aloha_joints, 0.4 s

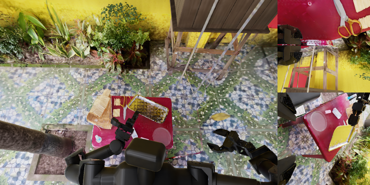R joints -23 -120 80 -109 -63 -36 36, 266 -434 244, 43 61 -67, 82 -58 0, 82. L joints -16 41 -62 -120 118 -40 25, 460 44 138, 79 -38 -48, 42 -22 88, 2. Camera -11 40 1398, 46 0 -89, 2 -100 1
[-0.272, 0.717, -1.083, -2.099, 2.057, -0.691, 0.442, 0.03, -0.410, -2.102, 1.402, -1.900, -1.098, -0.624, 0.637, 1.00]

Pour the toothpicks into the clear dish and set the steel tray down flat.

[-0.298, 1.031, -0.944, -2.074, 2.286, -0.213, 0.203, 0.00, -0.410, -2.102, 1.402, -1.900, -1.098, -0.624, 0.637, 1.00]
